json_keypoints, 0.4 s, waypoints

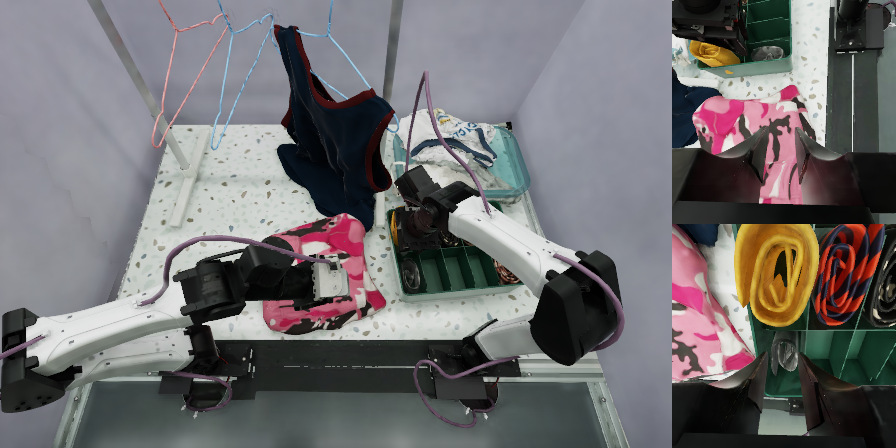R 240 -169 109, 27 4 -96, 10 -99 -1, 35. L 111 13 202, 17 -85 -50, -98 -9 -17, 30. Camera -107 12 854, 48 0 -87, 0 -100 0
{"right": {"points": [207.4, -174.2, 224.2, 237.3, -142.2, 109.2, 243.0, -196.8, 108.5]}, "left": {"points": [90.7, 115.1, 262.0, 86.3, 10.6, 198.0, 135.8, 15.4, 206.7]}}

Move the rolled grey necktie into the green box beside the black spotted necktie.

{"right": {"points": [201.4, -172.9, 172.1, 232.9, -143.4, 56.8, 238.7, -197.4, 57.4]}, "left": {"points": [90.6, 115.1, 261.9, 86.4, 10.6, 197.9, 135.6, 15.4, 206.6]}}
